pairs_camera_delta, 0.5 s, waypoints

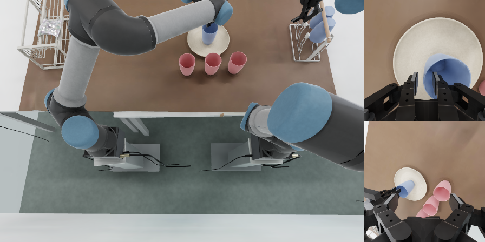R 393 -416 758, -33 2 94, 45 88 14, 85. L 124 -495 1022, 2 28 96, 49 83 -26, 25. Camera 973, 0 -26 -97

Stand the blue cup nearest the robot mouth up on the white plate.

R: position x=+0 y=+0 z=+0 rotation rx=+0.0 ry=-0.2 rz=-0.2 grip=+1 | L: position x=-20 y=+8 z=-85 rotation rx=+0.2 ry=+0.0 rz=+0.0 grip=+5
